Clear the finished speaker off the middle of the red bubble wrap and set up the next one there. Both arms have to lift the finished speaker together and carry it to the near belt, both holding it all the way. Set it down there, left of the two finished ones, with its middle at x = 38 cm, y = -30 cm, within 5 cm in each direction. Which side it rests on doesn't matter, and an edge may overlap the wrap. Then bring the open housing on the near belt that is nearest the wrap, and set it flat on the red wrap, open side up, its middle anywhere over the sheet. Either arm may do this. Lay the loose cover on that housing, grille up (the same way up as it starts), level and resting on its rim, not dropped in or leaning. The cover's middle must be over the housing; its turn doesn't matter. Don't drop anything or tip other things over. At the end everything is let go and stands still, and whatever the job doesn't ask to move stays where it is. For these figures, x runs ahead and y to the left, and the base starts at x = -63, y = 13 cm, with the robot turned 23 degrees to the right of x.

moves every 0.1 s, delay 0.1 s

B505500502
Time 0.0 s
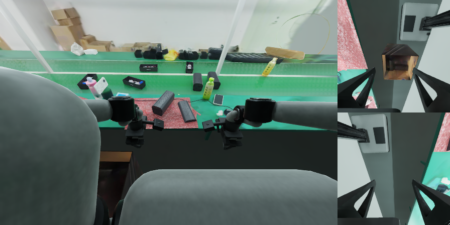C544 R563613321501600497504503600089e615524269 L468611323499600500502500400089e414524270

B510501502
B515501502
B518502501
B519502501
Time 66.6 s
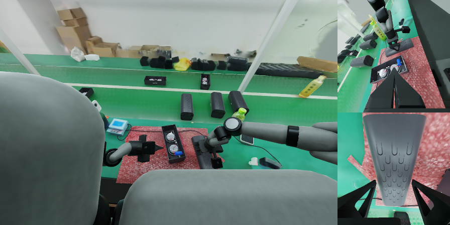C544 R556649328500600506401501487087e613549283 L498611315586544524502546411000e418526266

R499505501
R499506501
R500506501
R500506501
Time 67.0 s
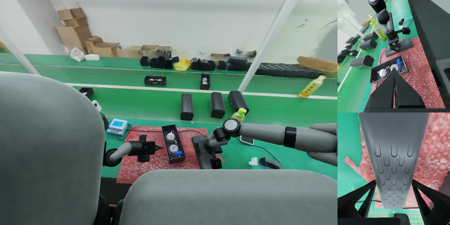C544 R556651328499600506401500487088e613550283 L498611315586544524502546411000e418526266

R500506500
R501505500
R501505500
R501505499
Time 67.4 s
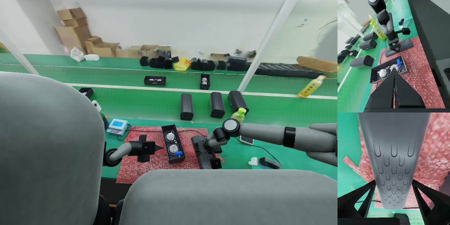C544 R555651328499600507401500487088e613550283 L498611315586544524502546411000e418526266

R501505499
R501505500
R501505499
R501505499
R501505500
R501505499
R501505499
R501505499
R501505499
R501505500500500500495 L500501500500500499505
R501505499500500500495
R501505499500500500495
R501505499499500500505
R501505499
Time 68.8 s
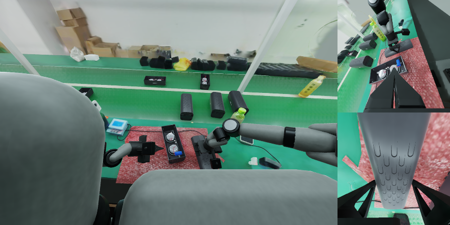C544 R555651328499600507401500486088e613550283 L499611314587544524502545411000e418526266

R498492500
R496480500
R492468502
R493462509
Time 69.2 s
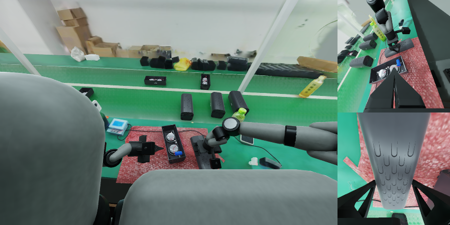C544 R553647327498600505401499486088e613549284 L499611314587544524502545411000e418526266

R496471507
R489476507501499499500
R482476508501498499500
R479477508
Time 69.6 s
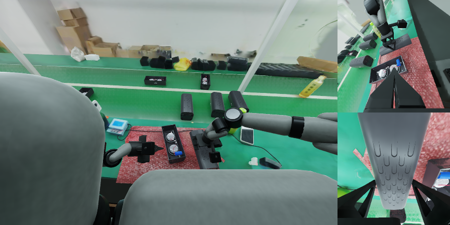C544 R550636329500600505401501487088e613543285 L499611314587544524502545411000e418526266

R472484510501497501500
R469492512500497500500
R465494512500497501500
R465493513501497501500 L503505501
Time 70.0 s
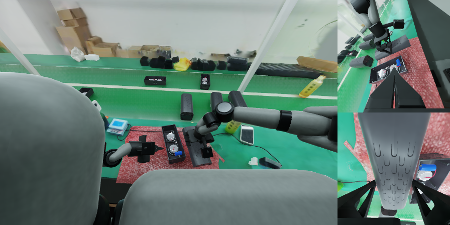C544 R539632332499600505402500483088e608545291 L499611314587544524502545411000e418526266

R465495514 L506509501
R466496514501498500500 L508510502
R464496513 L509513504
R463497514501498501500 L511517505
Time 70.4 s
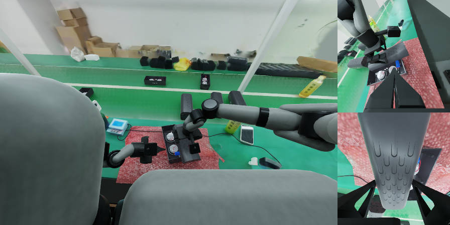C544 R526631336500600505402501479088e599550298 L501614315587543523502544410000e418529268

R470497511 L510515503
R474501510 L516517504
R477506509 L519520507
R481505508 L519517505
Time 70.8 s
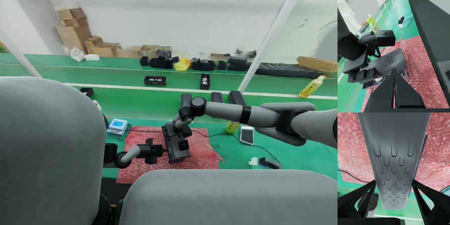C544 R515632340499600506402500478088e591553302 L506620317587543524502544410000e419535272

R488504504 L516513502
R497505504 L511513505
R501506503 L509512505e502516501
R499505502 L509509503e501515499
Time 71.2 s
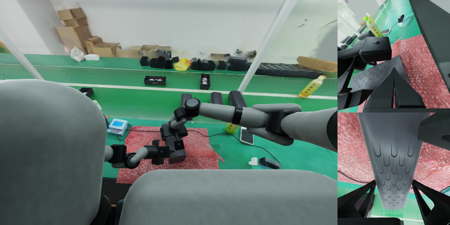C544 R511634341500600506403501478088e587556304 L512625318587543524502545411000e422542276

R497503502 L507509499
R498501501 L507505498
L506505499
L504505500
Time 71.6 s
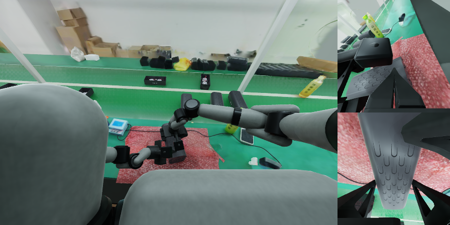C544 R511636341499600506402501478088e586556304 L514627319587542524503545411000e422547276

L503507501
L502507502
L502506502
L502505501
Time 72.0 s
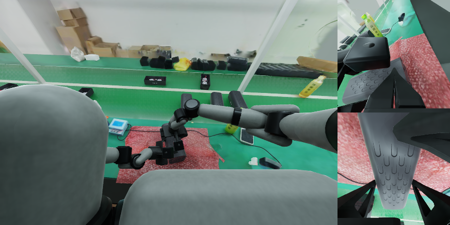C544 R511636341499600506402501478088e586556304 L516629319587543524503544410000e423548277

L501504501
L500503502
L499502502
L499502502e498503496
